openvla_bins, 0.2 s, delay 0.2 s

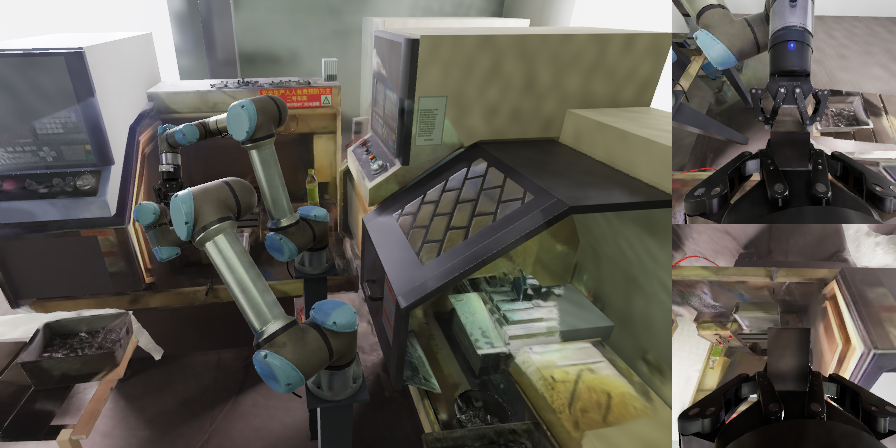R -627 -22 1598, -12 3 99, -99 7 -12, 52. L -628 -55 1601, 7 100 -2, -99 6 -13, 52. Camera 1223, 0 -88 -47

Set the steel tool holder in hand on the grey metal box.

129 124 132 138 128 131 35 129 124 131 139 127 130 36
